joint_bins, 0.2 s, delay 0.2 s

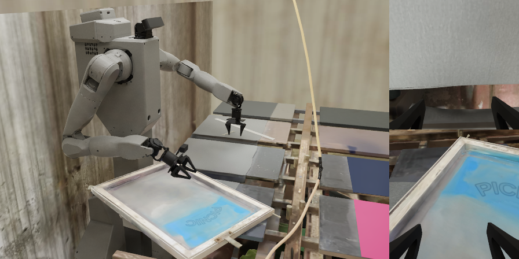R joints 30 -5 -2 127 -8 -35 -3, 438 -242 111, 88 1 -48, 0 -100 -2, 70. L joints 15 72 -37 -98 -6 14 68, 462 444 65, 1 -17 -99, -100 0 -1, 70. Camera 980 -1645 873, -33 88 -34, 94 35 0

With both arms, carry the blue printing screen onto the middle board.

124 128 125 130 126 113 128 199 135 120 121 122 115 122 135 201
